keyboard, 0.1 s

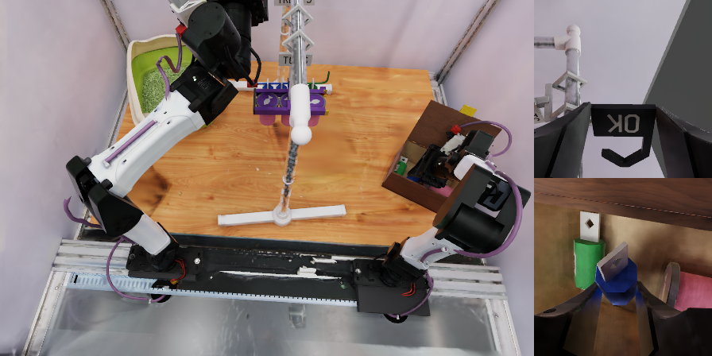R 464 871 461, -6 83 56, 89 31 -35, 31. L -16 336 585, 0 -29 96, -18 -94 -29, 67. Camera 921, 1 89 46, 100 -1 0

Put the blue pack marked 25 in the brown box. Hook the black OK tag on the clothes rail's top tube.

R> x15 L> x16
